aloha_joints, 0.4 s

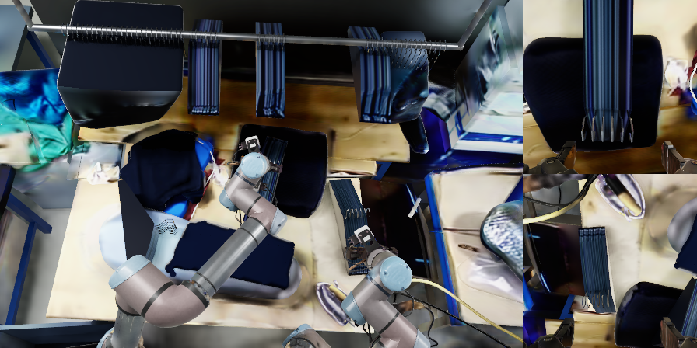R joints 44 -127 111 -95 -71 -41, 374 -373 426, 48 -2 -87, 1 100 -2, 87. L joints 51 -62 70 -124 -78 -21, 728 -56 310, 47 -12 -87, 26 97 0, 88. Camera -10 -1 1738, 44 -3 -90, -1 -100 3
[0.882, -1.089, 1.227, -2.168, -1.363, -0.371, 1.00, 0.772, -2.209, 1.929, -1.664, -1.234, -0.721, 1.00]

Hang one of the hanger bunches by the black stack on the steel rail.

[0.887, -0.999, 1.194, -2.239, -1.360, -0.366, 1.00, 0.772, -2.209, 1.929, -1.664, -1.234, -0.721, 1.00]
